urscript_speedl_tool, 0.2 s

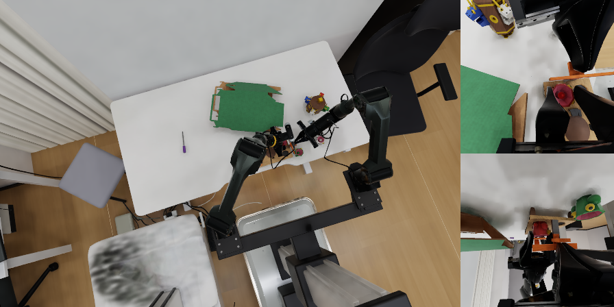R 313 1167 299, -70 58 -43, 52 -1 -85, 0. L 263 1195 308, 59 79 16, 24 2 -97, 39. Camera 1255, 0 98 21, 100 0 0

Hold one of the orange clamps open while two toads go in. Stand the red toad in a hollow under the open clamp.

speedl(in_tool([0.000, 0.000, 0.000, 0.00, 0.00, 0.00]), a=5) # right
rq_move(255) # right
speedl(in_tool([-0.005, 0.002, 0.008, 0.00, 0.00, 0.00]), a=5) # left
rq_move(166) # left
